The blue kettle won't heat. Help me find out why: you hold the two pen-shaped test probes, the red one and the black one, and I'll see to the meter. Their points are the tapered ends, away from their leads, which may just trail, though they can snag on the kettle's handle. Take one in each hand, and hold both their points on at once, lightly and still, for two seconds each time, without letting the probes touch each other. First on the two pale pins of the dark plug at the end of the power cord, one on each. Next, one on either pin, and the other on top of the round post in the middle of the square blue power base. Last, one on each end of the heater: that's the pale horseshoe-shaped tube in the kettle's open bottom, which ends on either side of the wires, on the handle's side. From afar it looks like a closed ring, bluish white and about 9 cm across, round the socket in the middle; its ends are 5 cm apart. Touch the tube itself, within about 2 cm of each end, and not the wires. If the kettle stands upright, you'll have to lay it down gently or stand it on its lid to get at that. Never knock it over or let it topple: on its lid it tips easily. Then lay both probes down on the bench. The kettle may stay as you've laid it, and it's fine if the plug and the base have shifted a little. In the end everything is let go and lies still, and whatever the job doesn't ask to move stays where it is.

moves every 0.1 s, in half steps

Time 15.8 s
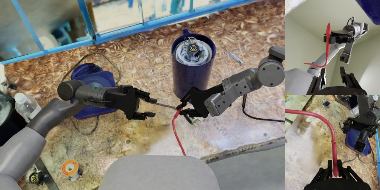C556 R508677346414551494459440568011e608622287 L493667342595494469518428568033e392669294

R467472491483514520490
R475476494487510516490
R486484498495504509490
R496492501
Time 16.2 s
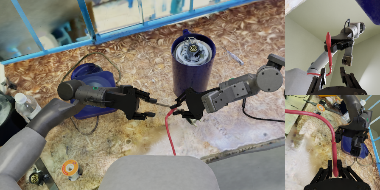C556 R505674344410543495468442575011e610624286 L493667342595494469518428568033e392669294

R498494502
R498494502
R497494504
R498494502
R500496502
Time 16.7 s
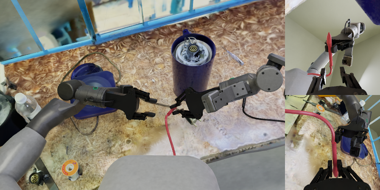C556 R504674345410542495469442575011e610624286 L493667342595494469518428568033e392669294

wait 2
L507500497
L513502496
L519504493
L522504491500502498500
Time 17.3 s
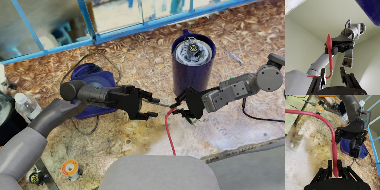C556 R504673345409542495469442575011e610624286 L496667341595494470517428567033e393669295

L520502491e503490509
L517504492e501486508
L515502494500502502491
L513502494500502500491
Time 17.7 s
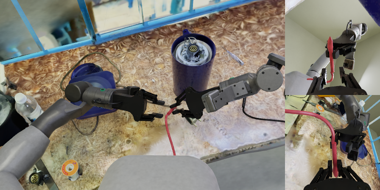C556 R504673345409542495469441575011e610624286 L499667340595493469517428567028e393668296

L513500494500502500494
L513502494
L511502494
L509500495
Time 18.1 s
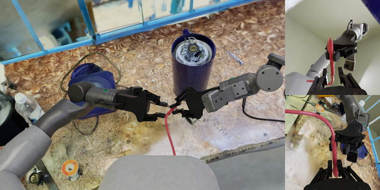C556 R504673345409542495469441575011e610624286 L501667340595493468517428567025e394668297

L509500495
L509502495e497490504
L509502495e497488504
L507502497
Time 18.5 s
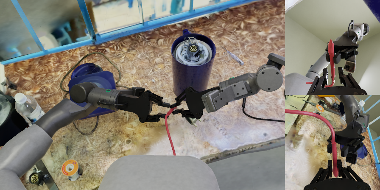C556 R504673345409542495469441575011e610624286 L503667339595493468517428567025e394667297

L507500497
L507500495
L507500495
L507500497
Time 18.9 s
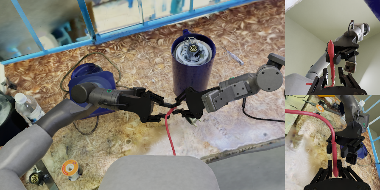C556 R504673345409542495469441575011e610624286 L504667339595493468517428567025e394667297

L507500497
L509500495
L509500495
L509500495
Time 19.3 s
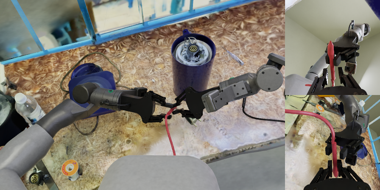C556 R504673345409542495469441575011e610624286 L505667338595493468517428567025e395667298

L505500497500500500486
L503500496500500500486
L500502498500500500491
hold
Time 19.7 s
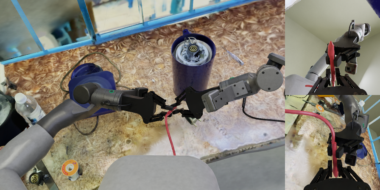C556 R504673345409542495469441575011e610624286 L505667338595493468517428567012e395667298

hold
hold
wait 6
L500500500500500500489
L500500500500500500489
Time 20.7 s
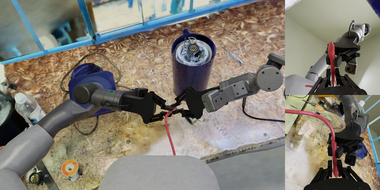C556 R504673345409542495469441575011e610624286 L505667338595493468517428567010e395667298

L500500500500500500491
L500500500500500500491
L500500500500500500491
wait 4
R500500500500500500514
R500500500500500500513
R500500500500500500511
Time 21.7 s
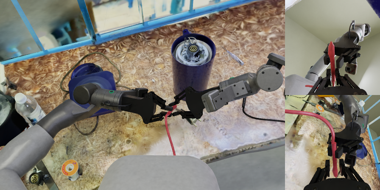C556 R504673345409542495469441575022e610624286 L505667338595493468517428567010e395668298

hold
hold
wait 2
R508496499
R516492500
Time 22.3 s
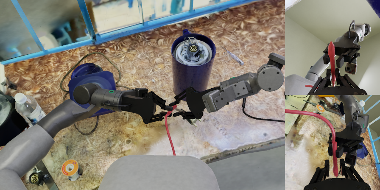C556 R505673345410542495468442575023e610624286 L505667338595493468517428567010e395668298

R524488504
R528488504
R529488506500500498500
R523490506
